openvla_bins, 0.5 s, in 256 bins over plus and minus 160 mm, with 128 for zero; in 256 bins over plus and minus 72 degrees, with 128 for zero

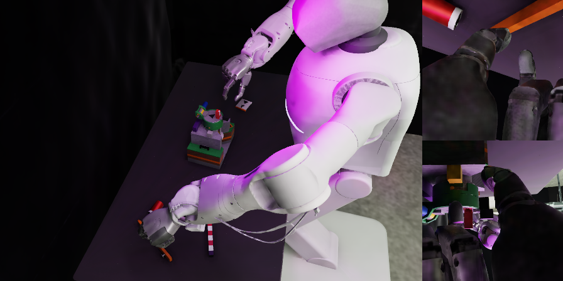R 74 -164 1276, -28 89 35, 84 5 54, 38, tips -51 -70 201, -48 -116 200, -28 -77 98, -6 -78 91, 12 -85 82. L -176 283 1022, -17 53 83, -74 48 -46, 19, tips -45 83 194, -44 108 194, -26 79 99, -6 81 93, 13 87 83. Camera 994, 0 -69 -72

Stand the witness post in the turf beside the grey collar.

128 128 128 128 128 128 109 128 128 128 128 128 128 128 128 128 128 128 128 128 128 128 127 131 134 128 128 128 56 128 128 128 128 128 128 128 128 128 128 128 128 128 128 128
